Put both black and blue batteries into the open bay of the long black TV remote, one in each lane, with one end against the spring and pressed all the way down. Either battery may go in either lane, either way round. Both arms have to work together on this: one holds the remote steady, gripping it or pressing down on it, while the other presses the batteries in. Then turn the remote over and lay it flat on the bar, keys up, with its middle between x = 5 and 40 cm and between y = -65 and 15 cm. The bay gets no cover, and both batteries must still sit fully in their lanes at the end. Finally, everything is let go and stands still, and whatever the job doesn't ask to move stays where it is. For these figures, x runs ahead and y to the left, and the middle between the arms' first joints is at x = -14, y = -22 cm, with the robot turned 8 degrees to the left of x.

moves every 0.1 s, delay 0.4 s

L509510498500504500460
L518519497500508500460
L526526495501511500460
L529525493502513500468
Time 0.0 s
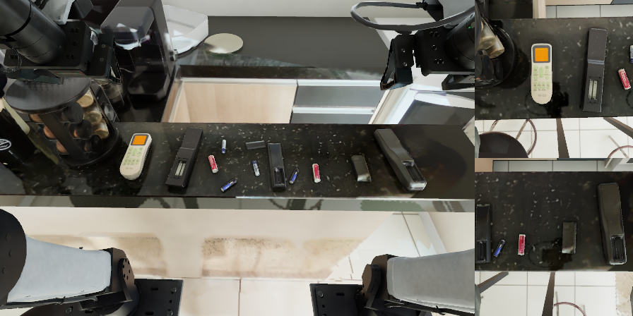C552 R568567337496588548600503501098 L436564341503589546600498496099

L530525491502514500480
L521517494502510500495
L522518494502511500500
L525521495503512500500
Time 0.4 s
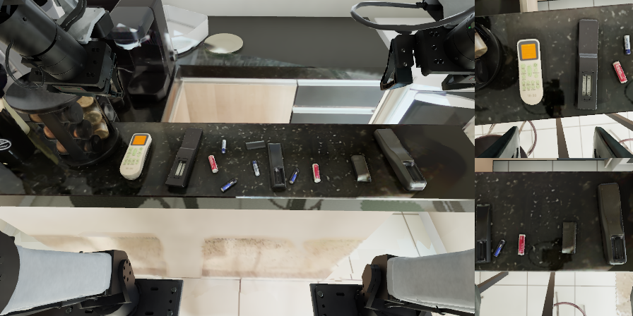C552 R568567337496588548600503501098 L442572340507590544599498488040

L530526493502514499500
L522518494502511499500
L522519494502511499500
L526521495503512499500
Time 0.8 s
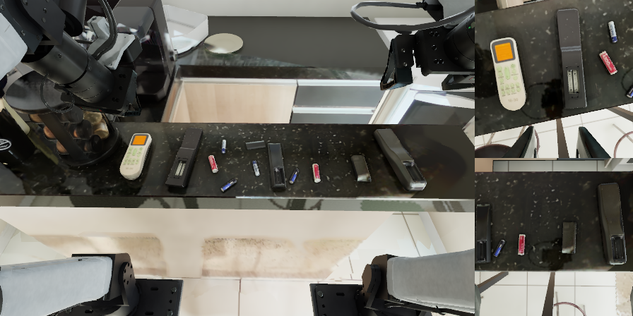C552 R568567337496588548600503501098 L449580339512590543597498476028

L531526492502515499500
L523519494501511499500
L523519494501511499500
L526520495502512498500
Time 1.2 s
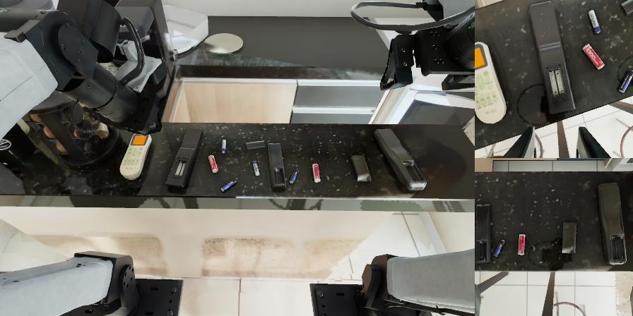C552 R568567337496588548600503501098 L457589338517589542593499465028

L530527492501514499500
L522519493501511499500
L522521494500511499500
L524526495501512499500
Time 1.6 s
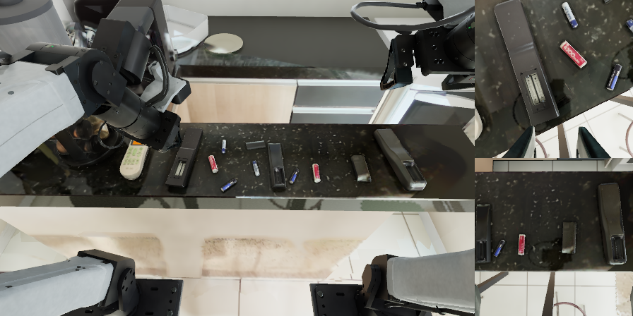C552 R568567337496588548600503501098 L465597337522589540588499453028

L528533493500514499500
L521526492499511499500
L519525493499510499500
L520524495500509499500
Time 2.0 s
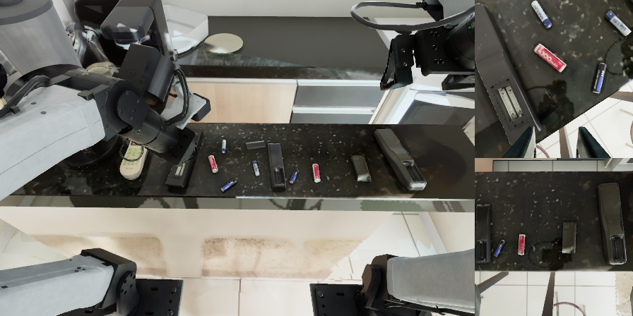C552 R568567337496588548600503501098 L473605336527588538582500443028

L520526493499510499500
L516523493498509500500
L514518495499507499500
L511511496499506499500
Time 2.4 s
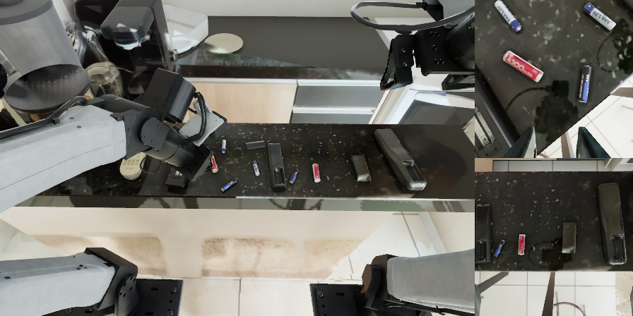C552 R568567337496588548600503501098 L480614335531588536576500435028

L509510496499505499500
L509509497500505499500
L509509496500505499500
L508509496500505499500
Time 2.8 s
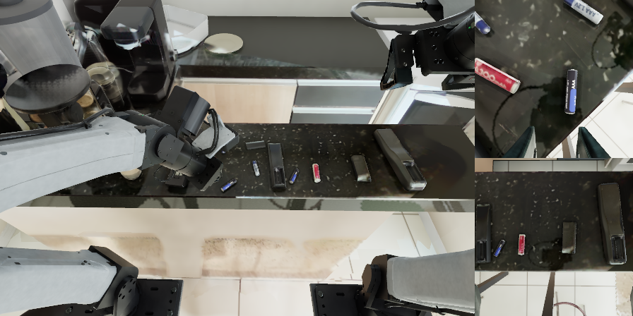C552 R568567337496588548600503501098 L484622334533589533571500429028

L508508497500504499500
L508509496499504499500
L507508496499504499500
L506505497499503499500
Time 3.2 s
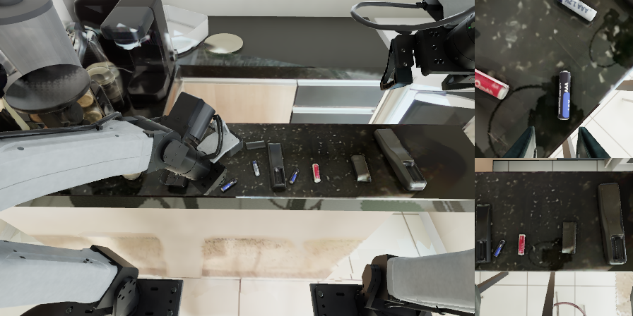C552 R568567337496588548600503501098 L486625334534589532569500427028

L505502498500503498500
L505501498500503498500
L504501498500503498500
L504500498
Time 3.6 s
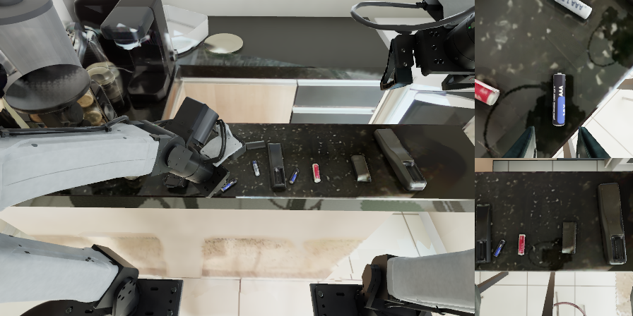C552 R568567337496588548600503501098 L487627334534589531567500426028

L503500498
L502500499
hold
hold
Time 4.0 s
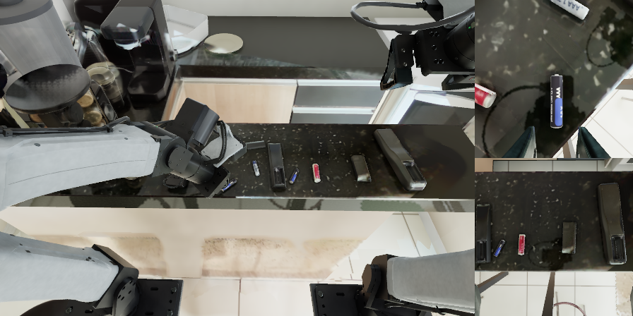C552 R568567337496588548600503501098 L488627334535589530567499425028

hold
hold
L500505502
L500510504
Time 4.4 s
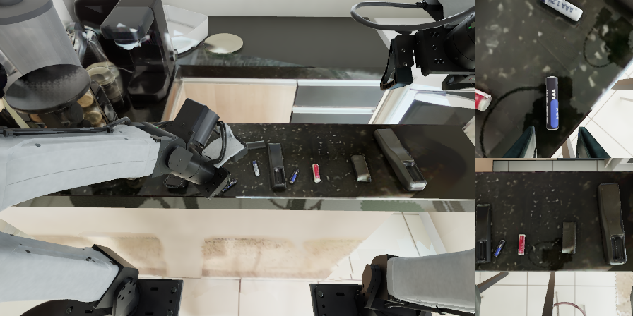C552 R568567337496588548600503501098 L489627333537588530565498424028

L500516504
L499517503
L499513501499499501500
L498510500
L498509501
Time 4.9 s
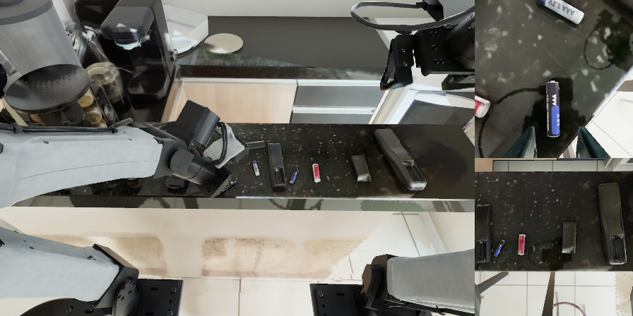C552 R568567337496588548600503501098 L489629334537588530565499424028

L498508501
L498508500
L498508501
L498508501
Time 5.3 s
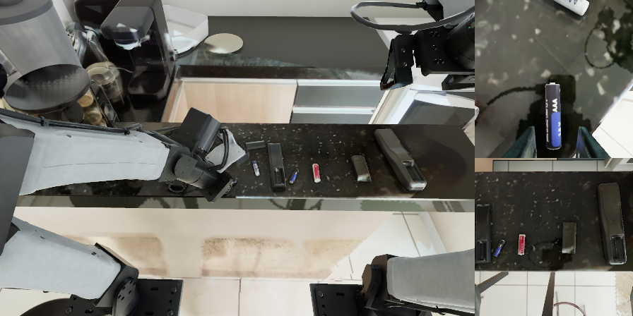C552 R568567337496588548600503501098 L490634335537588530565499424028

L498508500
L498507501
L497506500
L496506498
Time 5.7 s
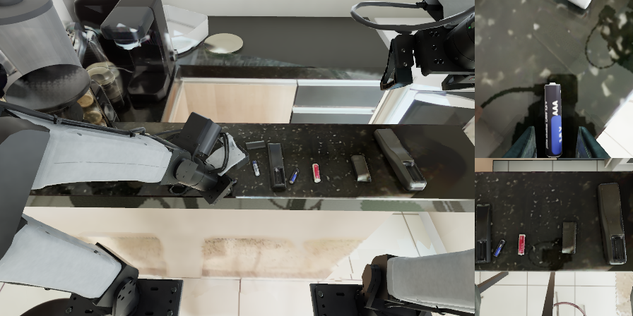C552 R568567337496588548600503501098 L490636335537588530565499424028

L496506497498498502500
L495506497498498502500
L495506498498498502500
L495506498498498502500
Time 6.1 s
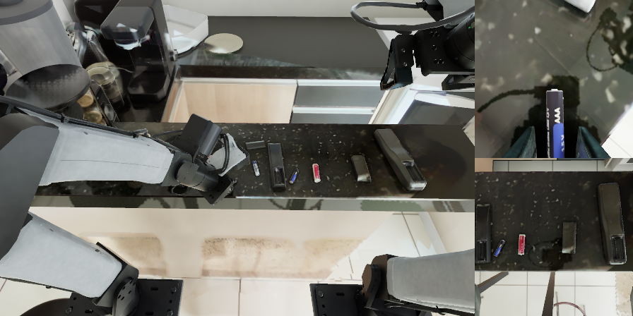C552 R568567337496588548600503501098 L490637335538587531565499424028

L495506498498498502500
L496505498
L496505497
L496505497
L496505497
L496505497
L496505497
L496505497498499501495
L496505497498499501495
L496505497498499502492
L497505496498499502492
L497505496498499502492
L496505497498499502493
L496505497498499501494
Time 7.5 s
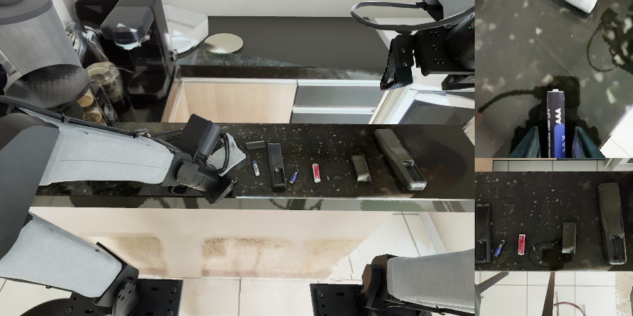C552 R568567337496588548600503501098 L490637336538587531565499424022

L497504497498500501495
L498504496498500501495
L498504496498500501495
L498504496498500501495
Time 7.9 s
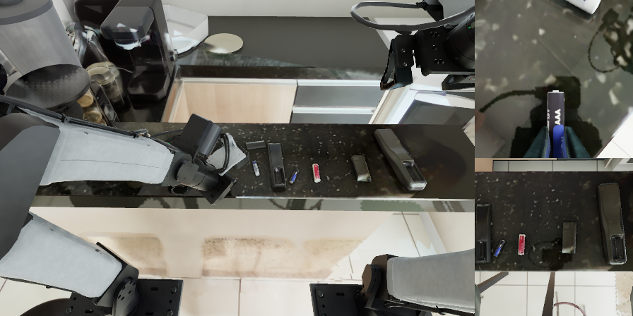C552 R568567337496588548600503501098 L490637336537587532565500424011

L498504496498500501506
L498504496
L498504496
L498504496
L498501496
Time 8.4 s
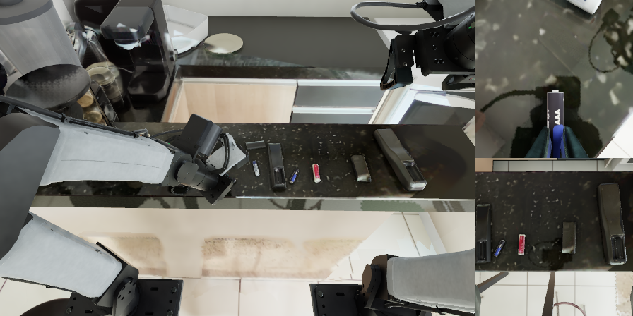C552 R568567337496588548600503501098 L490637336537587532565500424010

L498498496
L498490497
L498481498
L498465502500498500500
L500449509502497499500
L497441520504491498500
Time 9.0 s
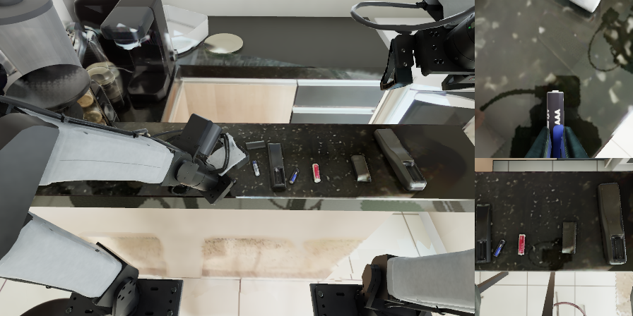C552 R568567337496588548600503501098 L490637335537588531565499424010

L495435533507486496500
L489445535506481497500
L485456533505479499500
L482466531503479500500
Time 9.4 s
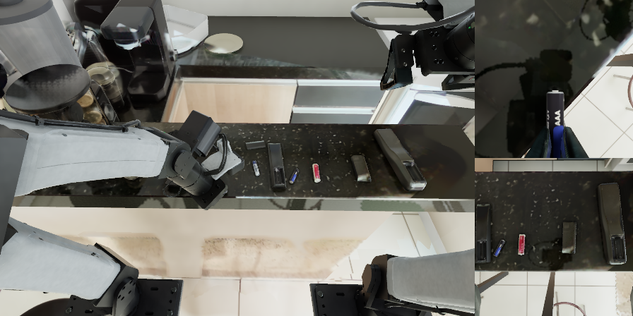C552 R568567337496588548600503501098 L485634328528594518567494426010

L481471531502478501500
L480476530501478502500
L479477529501478503500
L478478530502478503500
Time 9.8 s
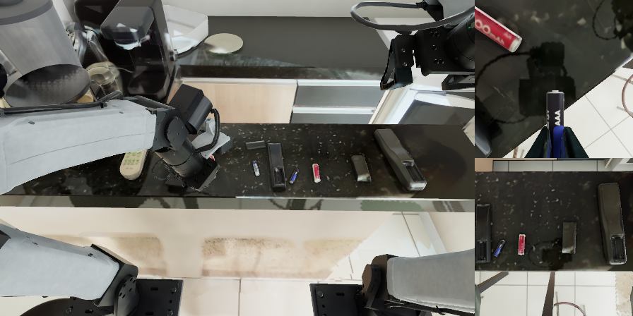C552 R568567337496588548600503501098 L478625331521596517580494440010

L478479530503479503500
L486480527505485501500
L490484525506488500500
L492488524507491500500
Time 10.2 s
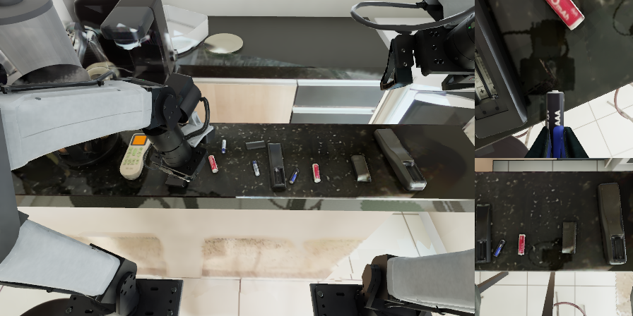C552 R568567337496588548600503501098 L469623333510599510591494460010

L492490524506492500500
L493489523507493500500
L495487524508494499500
L497485524509495499500
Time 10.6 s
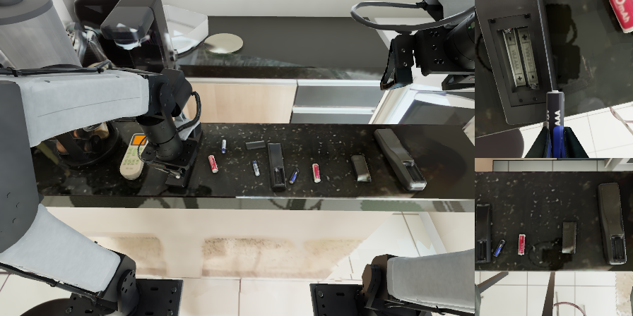C552 R568567337496588548600503501098 L463624335504600505597497475010

L498487524509497499500
L500488524510498498500
L500489523510498498500
L500489521509499498500
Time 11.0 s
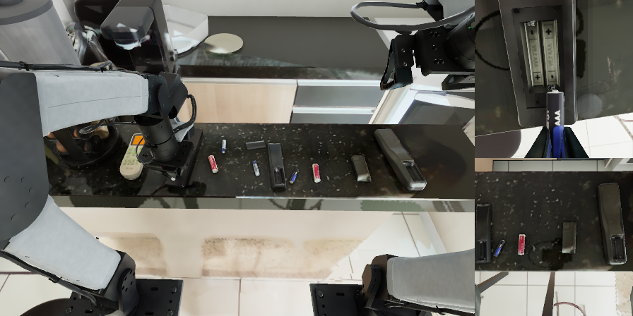C552 R568567337496588548600503501098 L460627335502600502598499481010

L500489518508499499500
L501489516508499499500
L501488516508500499500
L501488515508500499500
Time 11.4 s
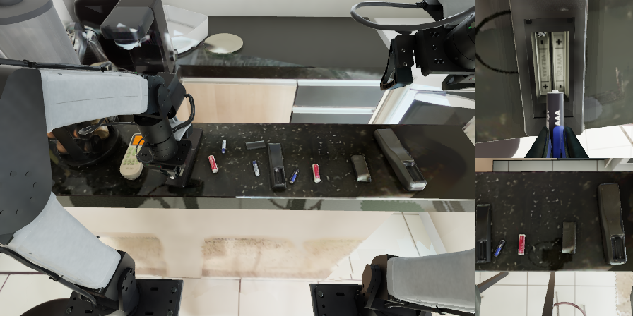C552 R568567337496588548600503501098 L459627337502600503599499483010

L501488515507500499500
L501488515507500499500
L501488513507500499500
L501488512506500499500
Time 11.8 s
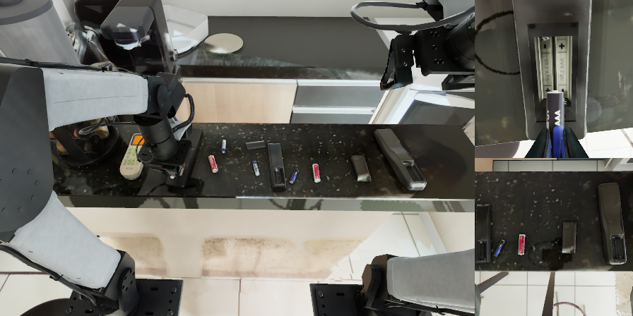C552 R568567337496588548600503501098 L459628338502600504599499484010

L502489510505500499500
L502490508504500499500
L501493505503500499500
L501497502
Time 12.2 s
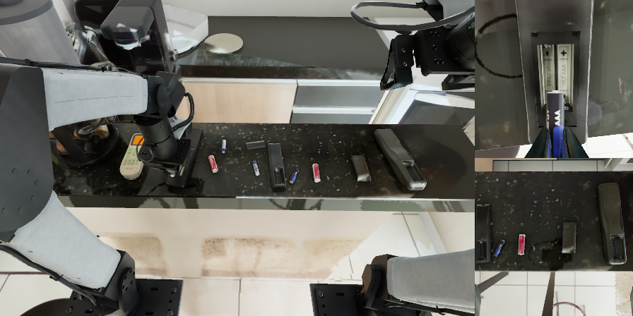C552 R568567337496588548600503501098 L459628339502600506599499484010

hold
hold
hold
hold
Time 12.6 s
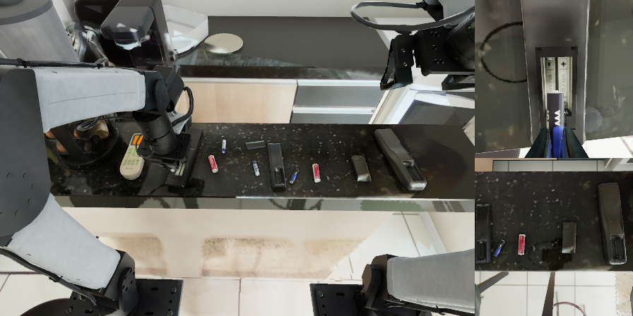C552 R568567337496588548600503501098 L459625341502600510599499484010

L499505501498500500500
L498509503497500500500
L498513503496500500500
L499517501496500501500
L500517499496501501500
L500515497496501500500
L500515497495501501500
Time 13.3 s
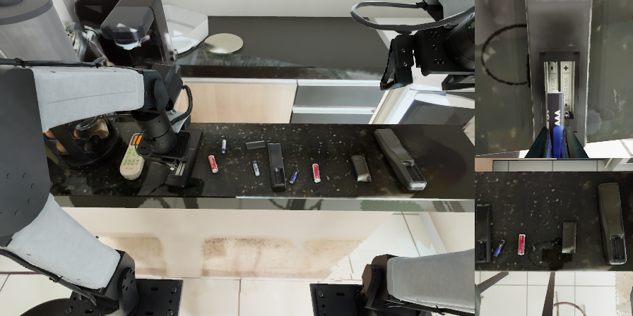C552 R568567337496588548600503501098 L458625342502599511599499485010

L500516498495501501500
L500515498495500501500
L500512499496500500500
L500509500496501500500
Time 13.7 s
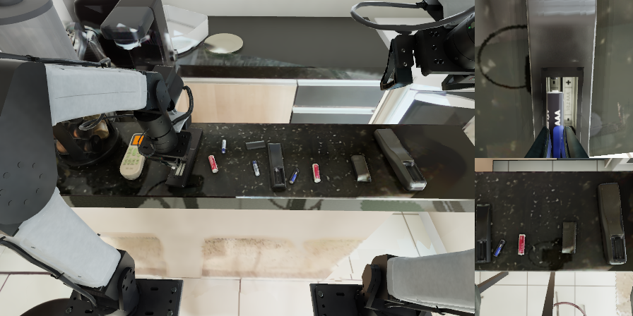C552 R568567337496588548600503501098 L458627344502599511599499485010

L501508500497501500500
L501508499497501500500
L500508498497501500500
L500508497496501500500
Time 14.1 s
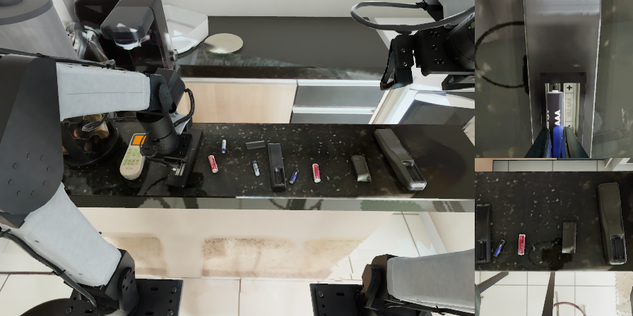C552 R568567337496588548600503501098 L458629344502600510599499485010

L500508497496501500500
L500508497496501500500
L500506497
L500504497
L501502498
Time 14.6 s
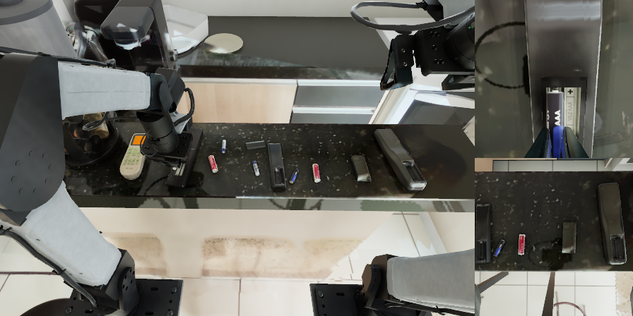C552 R568567337496588548600503501098 L458629345502600509599499485010

hold
hold
hold
hold
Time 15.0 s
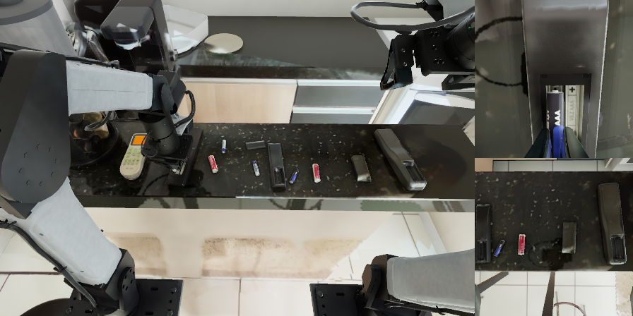C552 R568567337496588548600503501098 L458631345502600507599500484010

hold
L500500500500499500514
L500500500500499500511
L500500500500500500505
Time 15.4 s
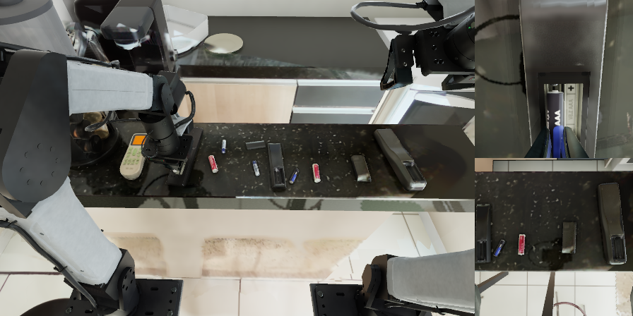C552 R568567337496588548600503501098 L458631344502600506599499484010

hold
hold
hold
hold
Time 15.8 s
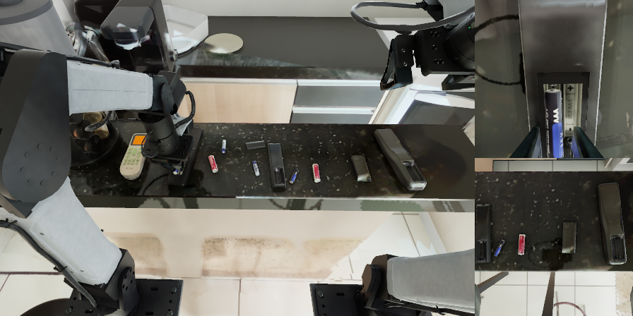C552 R568567337496588548600503501098 L458631344502600506599499484021

L500496500
L500493500
L500484501
L500476502
L512471502503501500500
L523468503505503499500
L535475501506504499500
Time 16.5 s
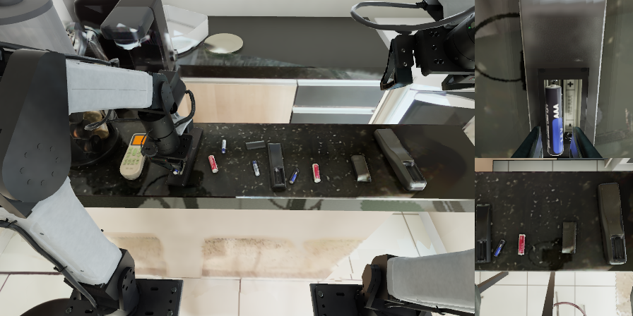C552 R568567337496588548600503501098 L458630344502600505599499484021

L542484500506504499500
L539491497505503499500
L539494497504502499500
L540497498504502500500
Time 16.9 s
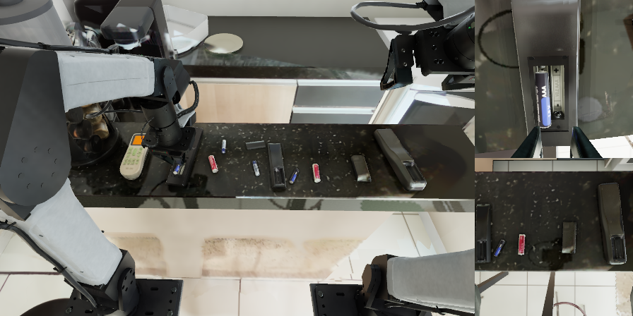C552 R568567337496588548600503501098 L462623344502600503598499482021

L539499499503503500500
L538501499503503500500
L539500500503503500500
L538499500504502501500
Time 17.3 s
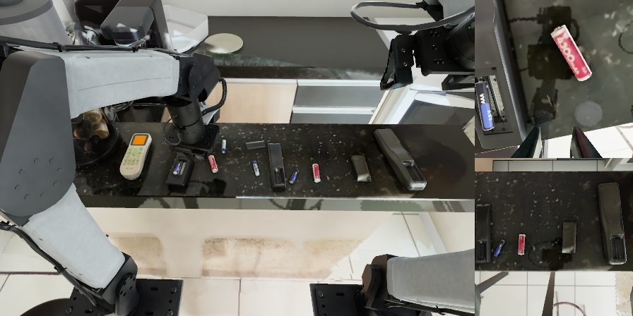C552 R568567337496588548600503501098 L476620343504600507597498474021

L539500500504502501500
L540500499504503501500
L538500499504503501500
L538500498503503501500
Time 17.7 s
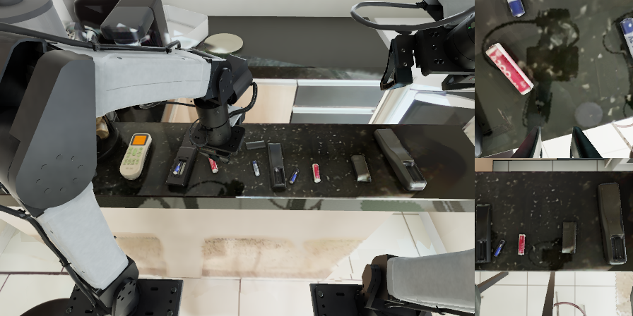C552 R568567337496588548600503501098 L490621343505600507595497468021

L539500498503503501500
L537501498503503501500
L537503497503503501500
L535504497503503501500
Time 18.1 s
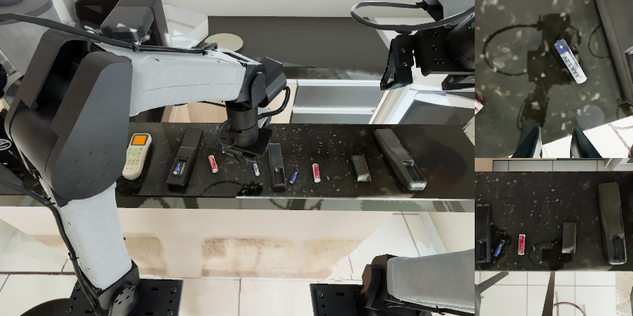C552 R568567337496588548600503501098 L504621343506599509593498462021

L532505497503503501500
L520504498503502501500
L514507499
L512509500
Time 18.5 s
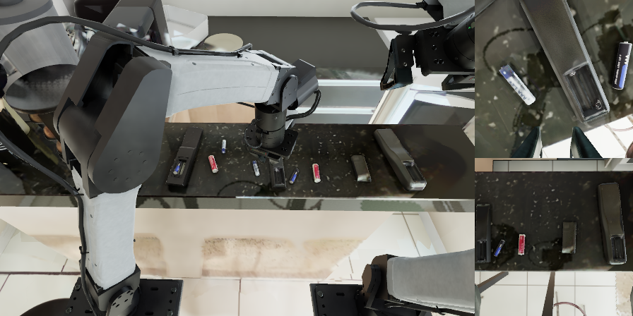C552 R568567337496588548600503501098 L517621342508599511590497457021

L514512500502501501500
L513512500
L511509500503501501500
L509505500503500501500
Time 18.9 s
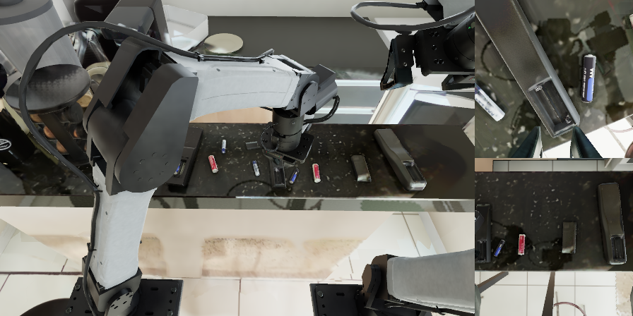C552 R568567337496588548600503501098 L524623342508599511589498454021

L509504500503500500500
L509505501503500500500
L509507501
L508508500
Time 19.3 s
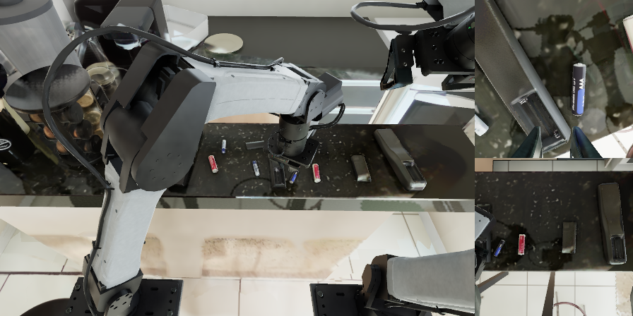C552 R568567337496588548600503501098 L527626342508599511588498453021

L507506500
L505503501
L504501502
L504500502503500500500
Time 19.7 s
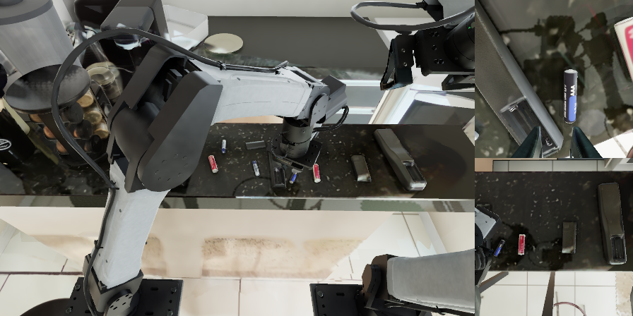C552 R568567337496588548600503501098 L529628342508599511588498452021

L503501501
L503501501
hold
hold
hold
